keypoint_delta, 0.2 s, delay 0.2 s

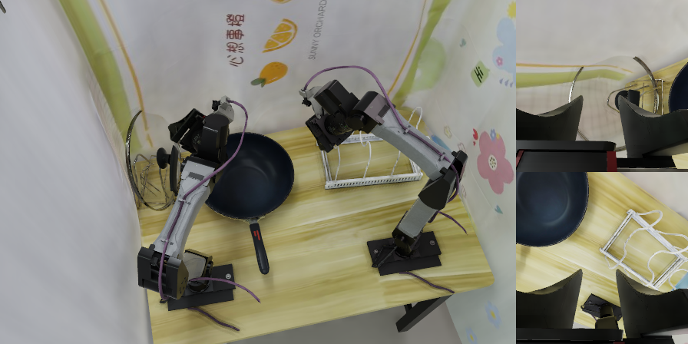R 191 1095 741, -30 86 42, 74 -7 67, 51. L -206 1046 740, -45 30 84, 63 78 6, 55. Camera 1362, 0 86 50, 100 0 0

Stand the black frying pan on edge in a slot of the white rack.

R397539448495496503472486511 L456419456571479521514553501
